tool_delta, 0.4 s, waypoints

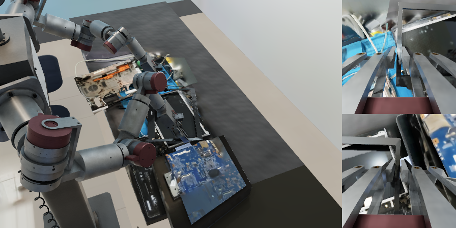R 57 1003 871, 48 88 2, 6 -1 -100, 14. L -31 1002 1202, 49 87 2, 7 -2 -100, 14. Camera 1054, 0 70 71, 100 0 0

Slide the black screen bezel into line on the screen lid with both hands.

R534492521514500475486 L458522480514500476486
